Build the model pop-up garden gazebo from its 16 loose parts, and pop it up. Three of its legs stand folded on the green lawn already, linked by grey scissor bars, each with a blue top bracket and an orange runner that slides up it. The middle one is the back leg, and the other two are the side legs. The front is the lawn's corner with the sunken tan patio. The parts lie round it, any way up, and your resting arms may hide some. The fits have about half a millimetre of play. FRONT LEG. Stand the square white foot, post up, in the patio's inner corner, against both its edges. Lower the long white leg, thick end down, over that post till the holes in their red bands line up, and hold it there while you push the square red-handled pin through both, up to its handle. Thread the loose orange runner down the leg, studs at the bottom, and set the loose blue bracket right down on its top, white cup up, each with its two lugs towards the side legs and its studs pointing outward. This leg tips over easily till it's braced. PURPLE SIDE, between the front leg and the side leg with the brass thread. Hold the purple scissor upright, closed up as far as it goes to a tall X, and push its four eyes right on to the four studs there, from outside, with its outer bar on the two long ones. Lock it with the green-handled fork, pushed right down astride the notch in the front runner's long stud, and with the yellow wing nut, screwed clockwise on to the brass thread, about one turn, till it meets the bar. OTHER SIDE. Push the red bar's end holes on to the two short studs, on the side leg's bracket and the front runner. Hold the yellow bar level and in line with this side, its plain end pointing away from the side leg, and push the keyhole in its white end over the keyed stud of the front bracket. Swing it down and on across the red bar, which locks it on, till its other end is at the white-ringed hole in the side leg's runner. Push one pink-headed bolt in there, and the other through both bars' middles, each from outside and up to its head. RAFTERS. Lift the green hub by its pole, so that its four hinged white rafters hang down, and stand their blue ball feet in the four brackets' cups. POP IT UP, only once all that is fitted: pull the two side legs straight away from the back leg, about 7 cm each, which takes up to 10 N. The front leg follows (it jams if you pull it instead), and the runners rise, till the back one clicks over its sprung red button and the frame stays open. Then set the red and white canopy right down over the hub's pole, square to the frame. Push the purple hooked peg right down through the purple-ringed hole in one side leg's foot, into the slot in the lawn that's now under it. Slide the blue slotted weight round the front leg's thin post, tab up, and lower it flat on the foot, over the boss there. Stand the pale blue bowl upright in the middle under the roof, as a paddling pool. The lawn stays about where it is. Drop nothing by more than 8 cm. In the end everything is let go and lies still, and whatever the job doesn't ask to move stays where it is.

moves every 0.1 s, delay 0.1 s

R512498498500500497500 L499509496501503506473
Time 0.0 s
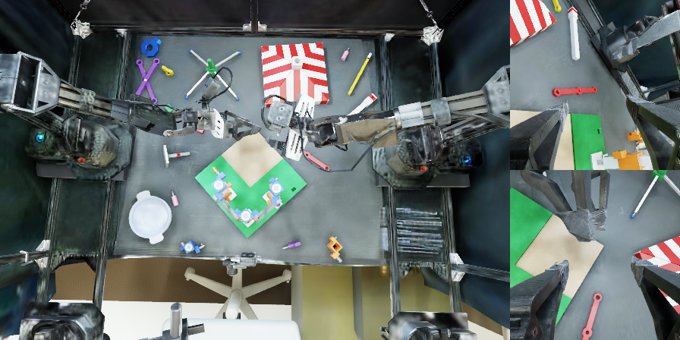C578 R507686317436572528527486595061 L498693320594532514534421449061

R524496496500499494500 L499517492502505511473
R541491492499498491500 L495527487504509518484
R552490487498497489500 L494532484506513523500
R559490483495495487500 L489533483507515526500
R561491482493494487500 L485532484506516527500
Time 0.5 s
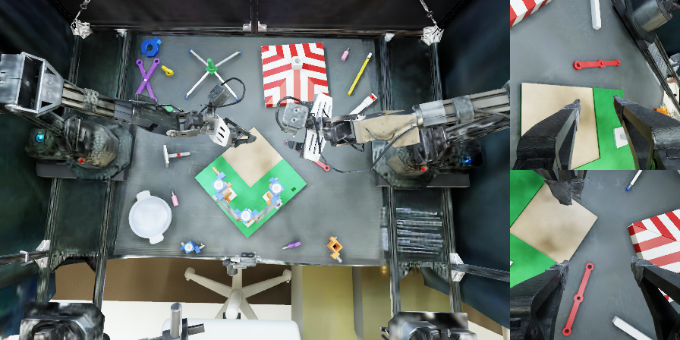C578 R522685315446580527522483596061 L495705315584554506547434441034

R561492483491494487500 L480528485505516526500
R561492482490493487500 L477525487505516526500
R557493483490493488500 L474521489505516525500
R552494484489493490500 L471518491505517526500
R540496487491494492500 L467512493504517526500
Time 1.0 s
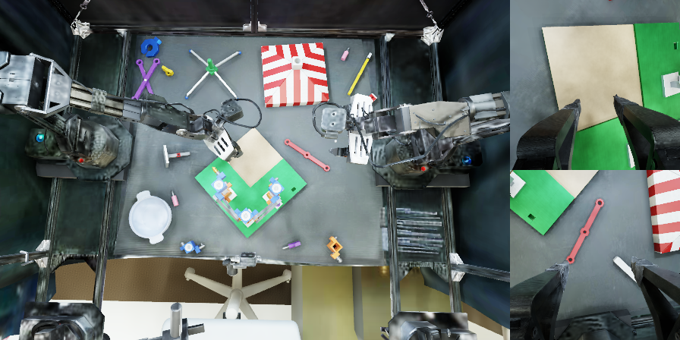C578 R547682308461591512508491599061 L483719309553584494552462424034

R530497489492495494500 L465509494504518526500
R517500493495497496500 L464503496503517525500
R507500496497499498500 L463499498502517526500
R502501497 L461494501502517526500
R500501498 L460489503501517526500
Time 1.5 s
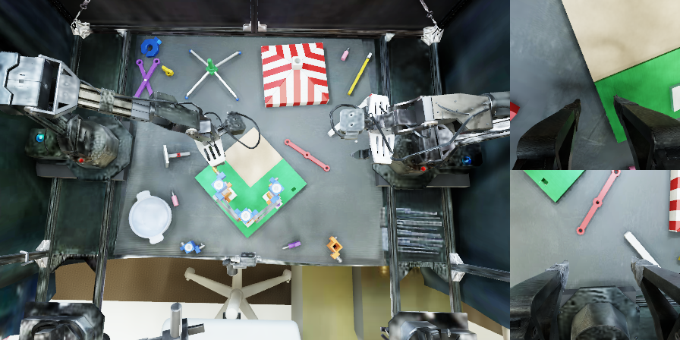C578 R557681305467594502502498600061 L465723308512599490540486409034

L463485503500515524500
L466483504500514523500
L475483504500510518500
L482485504500508514500
L492490502500505507500
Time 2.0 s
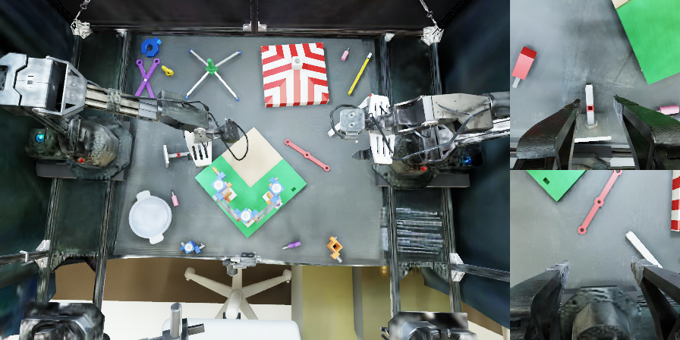C578 R557681305467594502502499600061 L449719309475597492523498403034

L499493501
L503495500
L503496500
L504496500
L503497500
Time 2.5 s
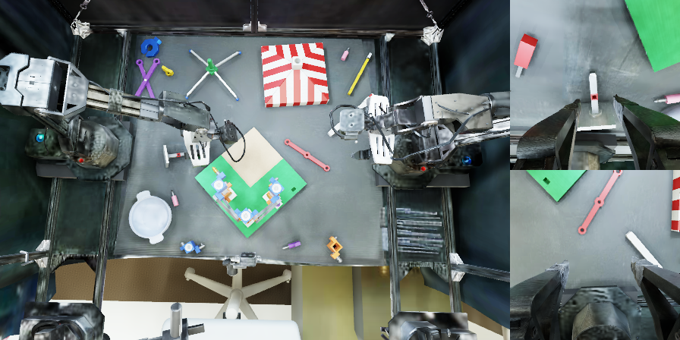C578 R557681305467594502502499600061 L447717310470595493520499402034

L503497500
L502498501
L502498500
L501499501
hold
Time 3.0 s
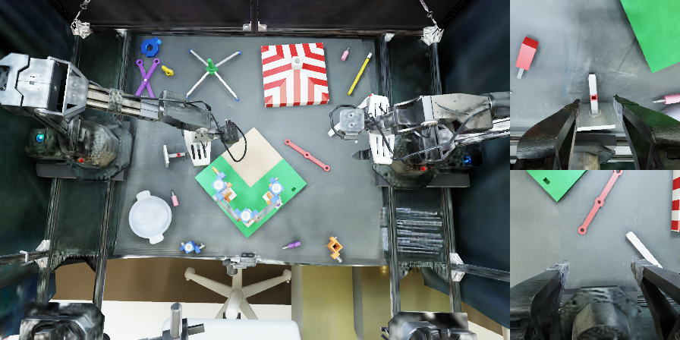C578 R557681305467594502502499600061 L448717310471595493520499402034

hold
L497505501500498500500
L494512500
L489522500500497500500
L485530499500497501500
L485530499500498502500
L486527499500498502500
